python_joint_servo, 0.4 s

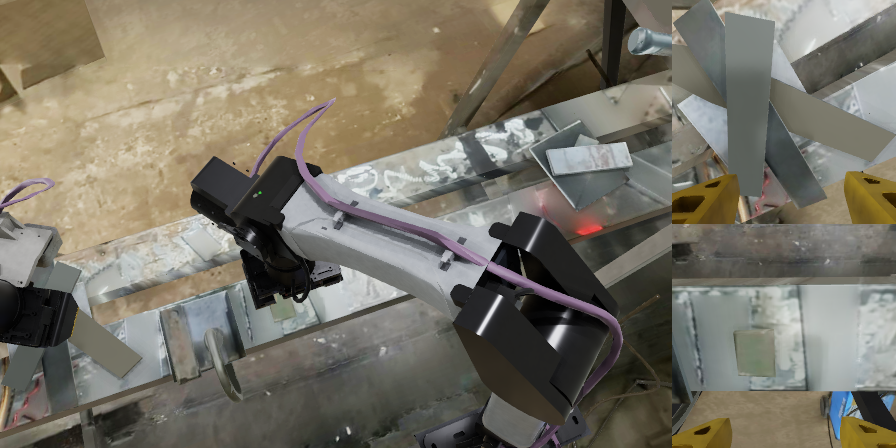R joints 35 102 75 -63 0 36, 260 -47 81, 0 1 -100, -3 -100 -1, 53. L joints 6 96 75 -62 4 36, 325 253 109, 12 -6 -99, -50 -87 -1, 53. Camera 39 -17 804, 36 -14 -92, -36 -93 0
right.servo_j([0.613, 1.772, 1.304, -1.103, -0.004, 0.636])
right.gripper.move(0.053)
left.servo_j([0.105, 1.680, 1.301, -1.077, 0.072, 0.621])
left.gripper.move(0.053)

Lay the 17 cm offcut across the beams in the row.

right.servo_j([0.663, 1.856, 1.372, -1.102, -0.004, 0.713])
right.gripper.move(0.052)
left.servo_j([0.229, 1.739, 1.398, -1.125, 0.127, 0.862])
left.gripper.move(0.054)
